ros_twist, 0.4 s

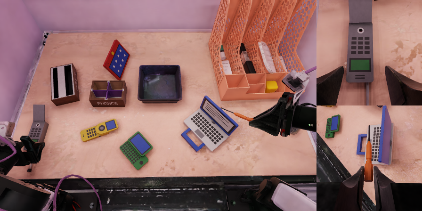R 205 -267 185, 48 74 -47, 64 -66 -39, 13. L 189 450 44, 87 -4 -49, -3 -100 3, 72. Camera -24 18 701, 48 -1 -88, -1 -100 0

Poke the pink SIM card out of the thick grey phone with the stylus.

right_twist: {linear: {x: 0.000, y: 0.000, z: 0.000}, angular: {x: 0.00, y: 0.00, z: 0.00}}
right_gripper: {position: 0.000}
left_twist: {linear: {x: 0.011, y: 0.001, z: -0.021}, angular: {x: 0.01, y: 0.00, z: 0.03}}
left_gripper: {position: 0.072}
